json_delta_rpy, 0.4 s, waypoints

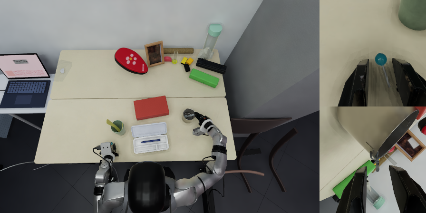R 391 -257 82, 77 37 -52, 8 75 66, 27. L 221 237 12, 76 10 -64, 13 -99 0, 27. Camera 73 -30 1009, 36 -1 -93, 1 -100 1

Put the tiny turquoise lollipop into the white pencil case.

{"right": {"position": {"x": 2.2, "y": 4.2, "z": -5.2}, "rotation": {"roll": 0.0, "pitch": 0.5, "yaw": 0.4}, "grip": 0.00}, "left": {"position": {"x": 2.7, "y": -0.3, "z": -0.4}, "rotation": {"roll": 0.4, "pitch": 0.0, "yaw": -0.3}, "grip": 0.00}}
